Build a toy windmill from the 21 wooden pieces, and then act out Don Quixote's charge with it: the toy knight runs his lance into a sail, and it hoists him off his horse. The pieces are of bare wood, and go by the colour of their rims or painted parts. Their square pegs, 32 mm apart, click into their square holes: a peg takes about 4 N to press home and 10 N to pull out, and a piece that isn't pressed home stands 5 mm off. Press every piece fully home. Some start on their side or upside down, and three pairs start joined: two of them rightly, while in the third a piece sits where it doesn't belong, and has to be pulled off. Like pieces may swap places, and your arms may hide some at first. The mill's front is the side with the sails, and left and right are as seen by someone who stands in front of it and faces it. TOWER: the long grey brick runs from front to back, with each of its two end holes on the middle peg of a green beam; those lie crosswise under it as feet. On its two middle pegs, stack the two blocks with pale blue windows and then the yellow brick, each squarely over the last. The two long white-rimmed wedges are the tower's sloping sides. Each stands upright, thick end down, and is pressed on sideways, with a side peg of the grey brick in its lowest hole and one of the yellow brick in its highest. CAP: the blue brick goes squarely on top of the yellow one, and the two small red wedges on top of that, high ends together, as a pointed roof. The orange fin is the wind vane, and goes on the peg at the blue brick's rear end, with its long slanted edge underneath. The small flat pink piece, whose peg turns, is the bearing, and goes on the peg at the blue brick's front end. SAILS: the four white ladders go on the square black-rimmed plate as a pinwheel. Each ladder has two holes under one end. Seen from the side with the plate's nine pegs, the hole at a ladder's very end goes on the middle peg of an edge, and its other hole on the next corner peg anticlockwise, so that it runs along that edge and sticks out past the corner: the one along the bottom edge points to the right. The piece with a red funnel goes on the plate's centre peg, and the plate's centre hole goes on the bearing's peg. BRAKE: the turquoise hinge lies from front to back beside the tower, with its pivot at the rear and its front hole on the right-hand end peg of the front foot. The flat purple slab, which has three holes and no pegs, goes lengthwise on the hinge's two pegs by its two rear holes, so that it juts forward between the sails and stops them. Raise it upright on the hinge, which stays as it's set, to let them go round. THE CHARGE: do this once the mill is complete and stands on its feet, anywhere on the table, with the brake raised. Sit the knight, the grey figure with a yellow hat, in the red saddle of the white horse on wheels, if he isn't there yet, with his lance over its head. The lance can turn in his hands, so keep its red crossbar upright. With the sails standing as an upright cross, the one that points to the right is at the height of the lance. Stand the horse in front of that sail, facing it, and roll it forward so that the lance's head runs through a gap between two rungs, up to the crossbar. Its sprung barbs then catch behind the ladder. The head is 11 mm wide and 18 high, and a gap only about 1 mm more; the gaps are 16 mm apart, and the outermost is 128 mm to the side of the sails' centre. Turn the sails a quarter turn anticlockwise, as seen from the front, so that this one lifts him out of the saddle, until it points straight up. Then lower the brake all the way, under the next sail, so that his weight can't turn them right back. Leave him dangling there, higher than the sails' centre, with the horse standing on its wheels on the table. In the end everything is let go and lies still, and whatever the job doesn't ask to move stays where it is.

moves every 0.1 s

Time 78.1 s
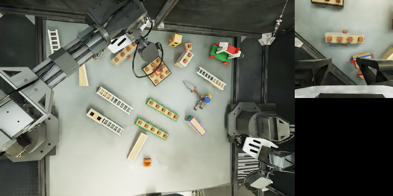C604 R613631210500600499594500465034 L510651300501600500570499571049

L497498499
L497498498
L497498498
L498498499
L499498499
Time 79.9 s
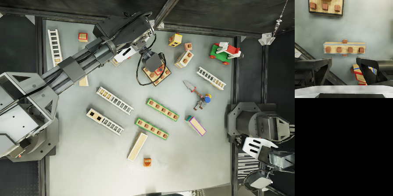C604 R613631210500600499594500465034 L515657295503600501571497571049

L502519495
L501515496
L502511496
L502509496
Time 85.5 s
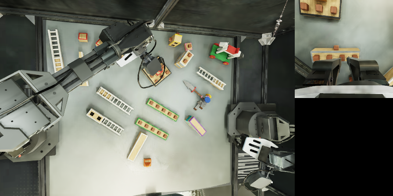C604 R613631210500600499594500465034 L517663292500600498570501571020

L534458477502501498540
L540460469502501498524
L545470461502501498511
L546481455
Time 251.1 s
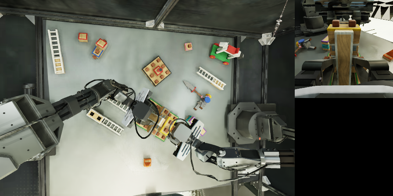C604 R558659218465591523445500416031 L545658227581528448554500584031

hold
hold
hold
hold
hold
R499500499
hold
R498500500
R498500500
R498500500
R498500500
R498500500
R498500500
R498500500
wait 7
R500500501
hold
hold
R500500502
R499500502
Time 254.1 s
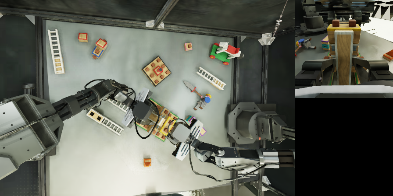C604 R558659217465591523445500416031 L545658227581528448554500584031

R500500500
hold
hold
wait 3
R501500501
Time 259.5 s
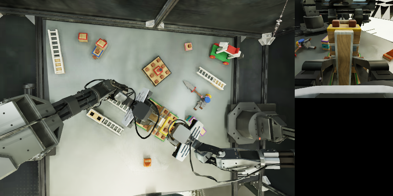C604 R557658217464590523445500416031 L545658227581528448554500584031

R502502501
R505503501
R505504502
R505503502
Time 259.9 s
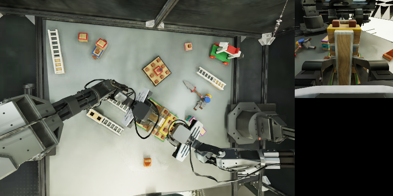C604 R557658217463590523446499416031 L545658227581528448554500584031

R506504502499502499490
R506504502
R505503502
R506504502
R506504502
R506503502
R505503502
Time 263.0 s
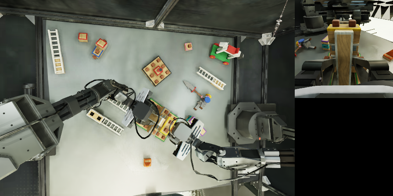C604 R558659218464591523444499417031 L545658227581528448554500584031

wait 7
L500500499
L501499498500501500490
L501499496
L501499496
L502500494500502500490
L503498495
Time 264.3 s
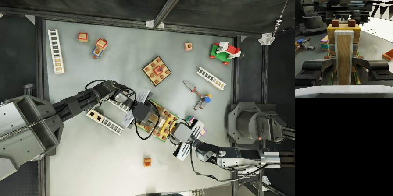C604 R558659217464591523444499417031 L545658226580528448554500584031

L503499495
L503499495
L504499496
L504499496
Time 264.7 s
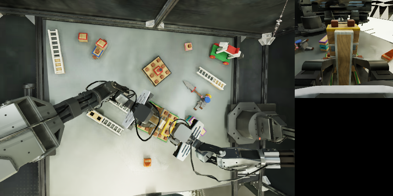C604 R558659217464591523445499417031 L545658225580528447555500584031

L504499496
L504499497
L504499497
L504499497
L504499497
L503499497
L503499497
L503499497
L503499497
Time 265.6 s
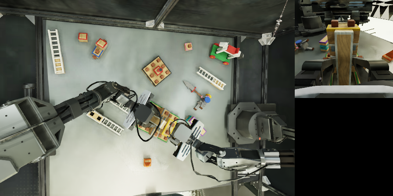C604 R558659217464591523445499417031 L546658225580529447555500584031

L502499497
L502499497
L502499497
L502499497
L502500497
R499499500499499501490 L501500498
L501500498500499499490
R499499501499498501490 L501500498
R499499500499497501490 L500500498500498499490
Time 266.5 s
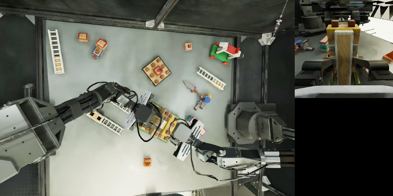C604 R558659217464591522446499416031 L546658224581528448554500584031

R500499500500497501490 L500500499500497499490
R500499500500497501490 L499500500500497500490
R500499500500497501490 L499499500500497500490
R500498500500497501490 L498500501500497500490
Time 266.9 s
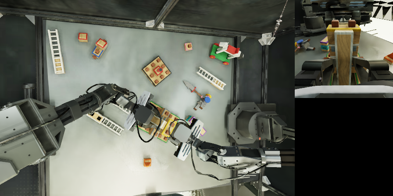C604 R558659217463591521448499414031 L547658224582528450552500585031

R500499500500497501490 L498499500500497500490
R500499500499497501490 L498499501500496500490
L498500501500497500490
L498501502
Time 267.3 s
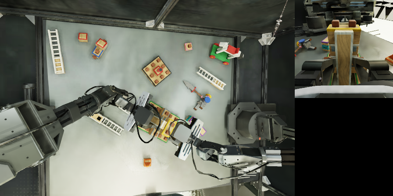C604 R558659217463591520451499413031 L547658224583528452549500587031

L498500501500498500490
R499498500 L498500501
R499498500 L498500501
R499498500 L498500501
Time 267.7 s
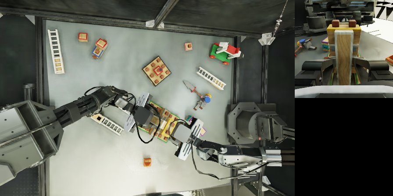C604 R558659217463591520451499413031 L547658224584528453549500587031

R499498500 L498500501
R499498500 L498501502
L498500502
R499498500 L498500502
L498500501
R499498500 L498501502
R497498501 L498500502
R496498502 L499500501
R495498504 L499500498
R494496507500501502490 L500499494500501500490
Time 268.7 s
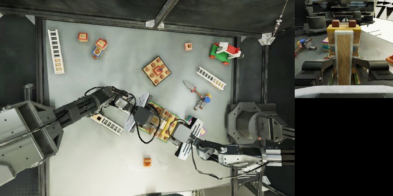C604 R558659217463591519452499413031 L547658224584528453548500587031

R493496508 L500498490
R492495511500502503490 L500497487500503499490
R490494513500503503490 L500496484500504499490
R490493515500503504490 L500496481500505499490
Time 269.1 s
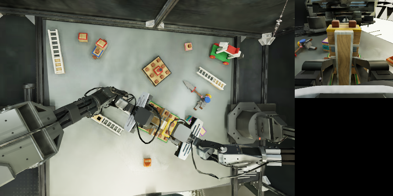C604 R558659217462591519451498413031 L547658224584527454548501588031

R489492518500504504490 L500495477500506499490
R489491520500504504490 L500495475501507498490
R489490522501504504490 L501494472501508498490
R489489524501505505490 L501493468501509498490
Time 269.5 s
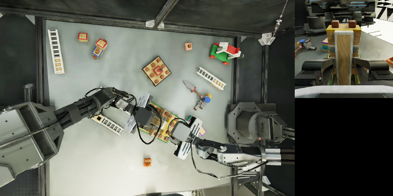C604 R557659218462591519451497413031 L547658224584527454548501588031

R489489526501506505490 L500494465501509498490
R489488528501506505490 L501492462501510497490
R488487531501507506490 L501491459501511497490
R500500500500500500490 L500500500500500500490
L500500500
R499499503 L500499497
R499499503 L500499496
R500499502 L499499496
R500499502 L499499497
R501499501 L498499497
R501498501 L497499498
R502499501 L497499498
R502499500 L496499499
R503499501 L497499499
R502499501 L497499499
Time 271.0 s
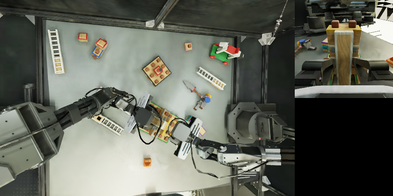C604 R557659218461590519451497413031 L547658224584527454548501588031

R502499501 L497499499
R502499500 L497499499
R502499501 L497499499
R503499501 L497499499
R503499500 L497499499
R502499500 L498499500
hold
R502500500
R502500500500500500514 L498499499500501500514
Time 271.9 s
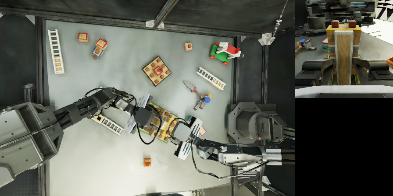C604 R557659217461590518451496413032 L547658223584527454548502588031

R502500501500501499514 L498499500500501500514
R502499501500500499512 L499499500501501499512
R499498500 L500503504
R498498500 L500502505
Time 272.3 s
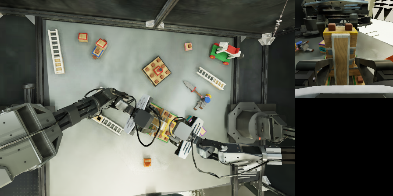C604 R558659218462591519450497414043 L547657222583526451550501586044

R498499498 L500502505
R498499499 L500503505
R498499499 L500503504
R498499499 L500502503
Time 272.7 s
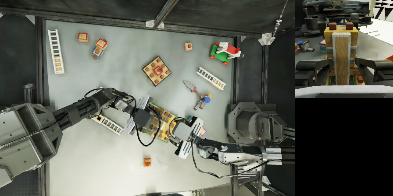C604 R558659218462591519450497413043 L547657222584527452550500587044

R498498500 L500502502
R499499499
R499499499
R499499500
R499499500
hold
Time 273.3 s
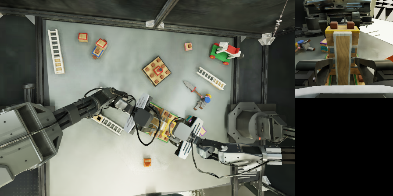C604 R558659218462591519451497413043 L547658223584527452549501587044

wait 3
R501498500 L498498501
R501495499 L496499502
R504491497 L493496504
R505488497 L489494506
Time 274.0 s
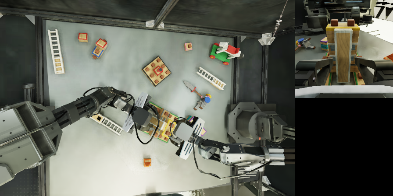C604 R558657218462590519450497413043 L545658224584528453549501587044

R511481496499501499500 L485485510502503498500
R517476495499502498500 L482478512505506496500
R529468494497505496500 L479470516514514494510
R540464493496507493500 L476467519522520492510
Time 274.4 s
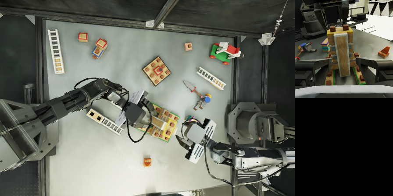C604 R564649218464591519447497415044 L539654227581529448556493583048

R555462490492509489500 L472471532534528492506
R566462487490509486500 L468477542543534493500
R573468484488508484500 L464489557547535498500
R577475482487507483500 L463498565548534501500
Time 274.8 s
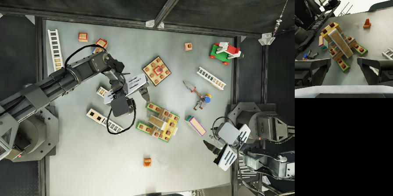C604 R585634215478597512436495423044 L528646240561550439579458545053

R573486482488505484500 L461504573546531506500
R568497483489503484500 L461505577543528509500
R551504487492502486500 L460504579539524511500
R537507490494501489500 L459505579535521513500
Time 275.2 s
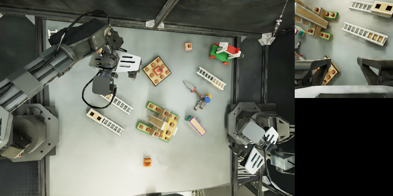C604 R607628210492600500432495426044 L514649265535583457589457489053

R520509494497501492500 L458507578532518515500
R511509496499500494500 L458508578530517516500
R505508498500500495500 L461508569526514515500
R504508498500500496500 L465509561522511514500
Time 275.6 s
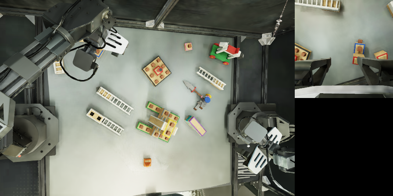C604 R611628209496600498432495427044 L499653290511598484589483458053

R504508498500500496500 L475507544516508510500
R503508499500500496500 L483506531511506507500
R502507499500500497500 L492501519507503504500
R501504498 L498499511504501502500
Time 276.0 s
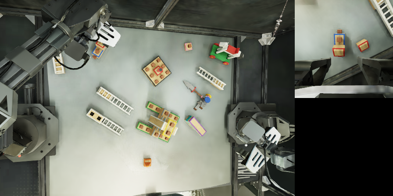C604 R612630208498600498432497427044 L491656302500600497587499450053

R501502499 L502497506
L502497504
L502497504
L502497504
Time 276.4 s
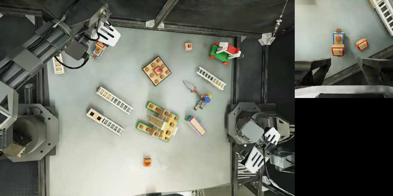C604 R612630208499600498432498427044 L491656302499600498586500450053

L503497503
L501498502
hold
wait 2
L501495499
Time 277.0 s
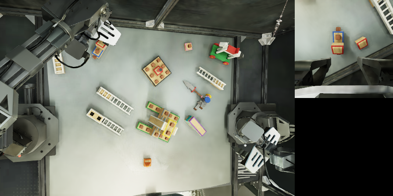C604 R612630208499600498432498427044 L491656303499600499587500450053

L502491497
L503480494501500499500
L505472492
L506473489
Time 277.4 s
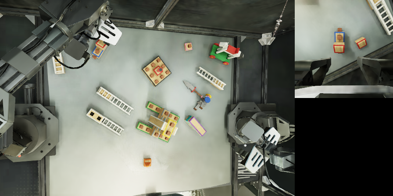C604 R612630208499600498432498427044 L491651302499600499587500451053

L505481487
L503501487500500498500
L501517487
L498532488
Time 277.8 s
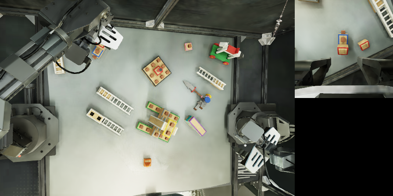C604 R612630208499600498432498427044 L492652299501600500587499451053

L497537489
L496536490
L496535491
L498530492
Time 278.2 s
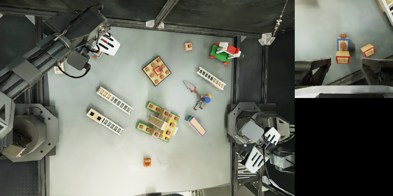C604 R612630208499600498432498427044 L491663297502600501587499451053

L499527494
L499524494
L499523494
L498520494
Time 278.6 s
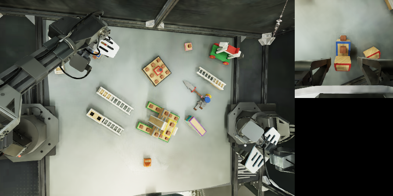C604 R612630208499600498432498427044 L491670297502600501587499451053

L498518494
L499514495
L498511494
L498507494
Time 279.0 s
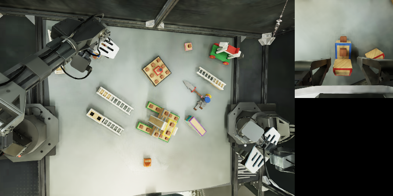C604 R612630208499600498432498427044 L492673297502600501587499451053

L498506494
L498504494
L498505494
L498504494
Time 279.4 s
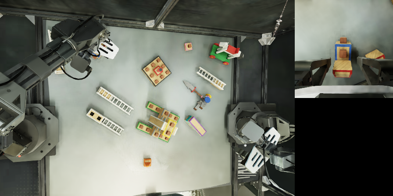C604 R612630208499600498432498427044 L491674297502600500587499451053

L499503496
L500502497
L500501498
hold
